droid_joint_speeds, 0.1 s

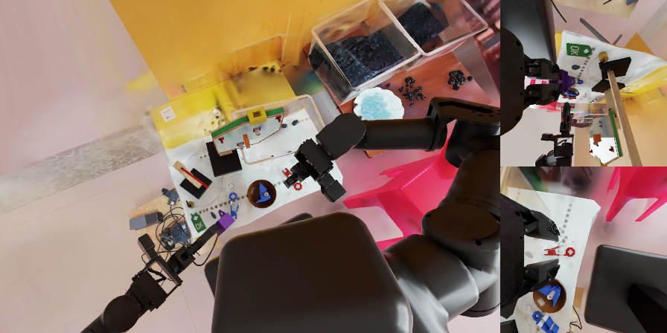R joints 136 -116 -105 -120 49 -41 68, 253 -218 54, 0 0 -100, -19 98 0, 47. L joints -19 81 -78 -120 114 5 -15, 219 126 78, 29 -81 -50, 8 -50 86, 9. Camera 158 26 900, 24 -13 -96, -45 -89 1

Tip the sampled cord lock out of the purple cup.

[0.00, 0.00, 0.00, 0.00, 0.00, 0.00, 0.00, 0.42, 0.35, -0.02, -0.24, -0.18, -0.88, -1.00, 0.10, 1.00]
